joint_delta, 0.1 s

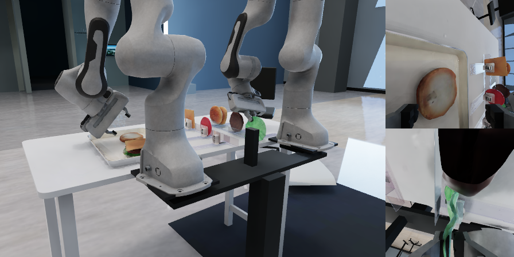R joints 16 -2 3 -172 28 131 33, 143 -206 82, -63 15 -76, 1 -98 -21, 5. L joints 2 21 10 -141 -62 121 115, 403 280 77, -7 -74 -67, -6 -66 75, 77. Camera -683 689 349, 79 -56 -25, -58 -82 0

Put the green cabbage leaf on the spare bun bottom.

R500500500500500500500496 L507456523492554487464501
